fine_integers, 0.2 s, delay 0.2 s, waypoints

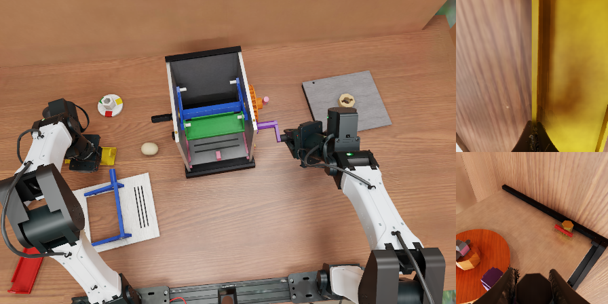R 366 -186 150, 56 47 -69, -76 -5 -65, 18. L 388 354 22, 1 1 -100, 99 -13 1, 3. Camera 54 -9 947, 34 -2 -94, -9 -100 -1
36551,-18641,15047,-18326,14522,-2048,1840,38796,35395,2241,-23591,-20744,-155,300

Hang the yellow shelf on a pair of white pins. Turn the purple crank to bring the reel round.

36551,-18641,15047,-18326,14521,-2049,1205,38773,35318,2222,-23606,-20758,-204,0
